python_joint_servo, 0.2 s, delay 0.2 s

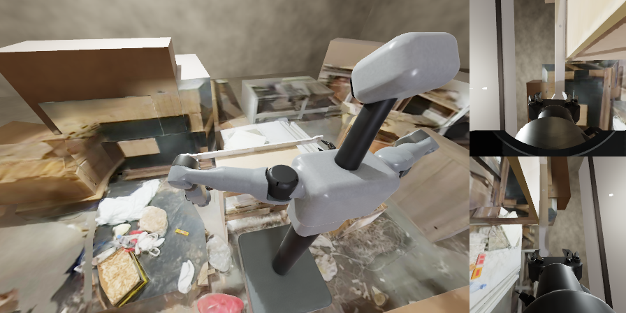R joints 16 18 -114 84 0 1 66, 546 -413 53, 96 29 1, -1 0 100, 74. L joints 152 20 -52 -87 -20 9 -73, 524 516 60, 100 2 2, 2 0 -100, 75. Camera -317 438 867, 72 -15 -68, -20 -98 1
right.servo_j([0.277, 0.312, -1.990, 1.467, 0.001, 0.009, 1.146])
right.gripper.move(0.074)
left.servo_j([2.648, 0.353, -0.901, -1.522, -0.357, 0.152, -1.267])
left.gripper.move(0.075)

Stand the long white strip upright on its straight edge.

right.servo_j([0.277, 0.306, -1.991, 1.470, 0.002, 0.011, 1.145])
right.gripper.move(0.075)
left.servo_j([2.648, 0.349, -0.897, -1.528, -0.358, 0.154, -1.260])
